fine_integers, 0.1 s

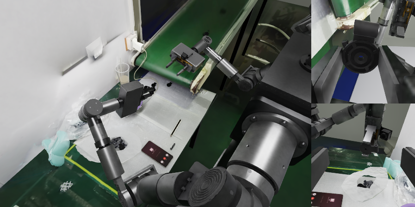R 449 -61 357, 1 100 -1, 98 -1 19, 57. L 465 92 318, -17 -94 -29, -13 -28 95, 27. Camera 63 534 969, 41 -49 -77, -77 -63 -1
44867,-6070,35717,-11310,-13575,-13524,5740,46497,9173,31778,18546,-2347,-704,2726

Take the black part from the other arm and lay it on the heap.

44771,-8142,35629,-11390,-13549,-13389,5590,48114,14429,29324,20748,-3338,-549,0
